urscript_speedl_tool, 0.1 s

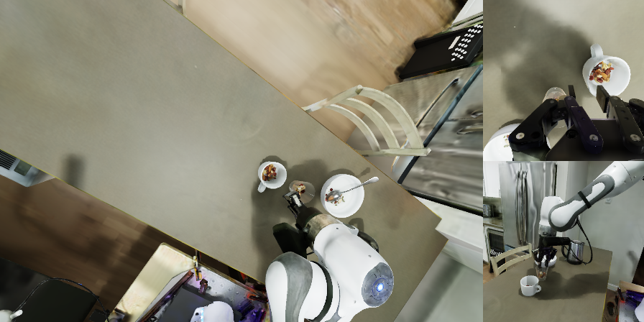R 271 622 -223, -4 100 9, -46 -9 88, 36. Camera 771, 19 97 -14, 98 -19 0

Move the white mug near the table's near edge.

speedl(in_tool([-0.005, 0.020, 0.019, -0.04, -0.02, 0.06]), a=5)
rq_move(152)
